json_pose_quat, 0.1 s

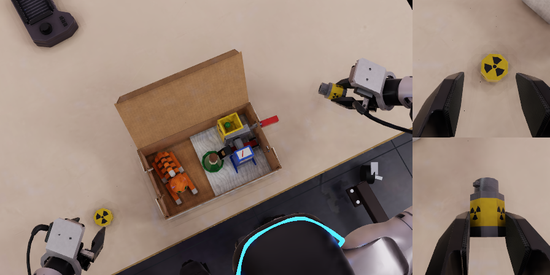R 274 -289 60, 48 54 -70, 75 -66 1, 30. L 230 258 60, 51 -48 -71, -68 -73 1, 49. Camera 123 67 918, 20 -9 -98, -41 -91 0
{"right": {"position": [0.274, -0.289, 0.060], "rotation": [0.158, -0.839, -0.380, -0.357], "gripper": 0.030}, "left": {"position": [0.230, 0.258, 0.060], "rotation": [0.143, 0.862, -0.338, 0.350], "gripper": 0.049}}

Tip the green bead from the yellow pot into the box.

{"right": {"position": [0.271, -0.302, 0.043], "rotation": [0.157, -0.848, -0.362, -0.353], "gripper": 0.000}, "left": {"gripper": 0.050}}
